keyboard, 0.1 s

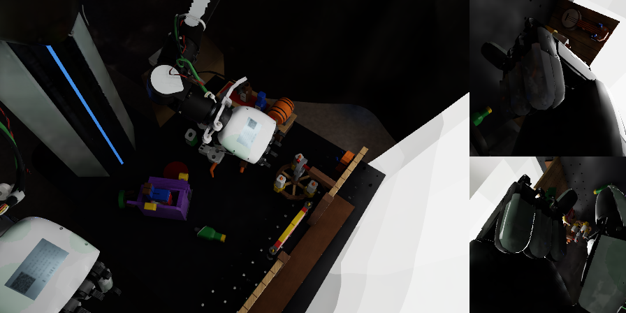R -199 449 65, 24 91 34, -82 0 58, 23, tips 38 96 70, 40 48 74, 24 75 5, 40 72 -8, 55 71 -20. L 23 613 341, -3 100 -4, 90 1 -43, 23, tips 18 -97 80, 18 -47 81, 14 -73 18, 31 -74 7, 48 -74 -3. Camera 665, 0 88 48, 100 0 0

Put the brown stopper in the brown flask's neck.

R> z5 L> f1 s1 z6
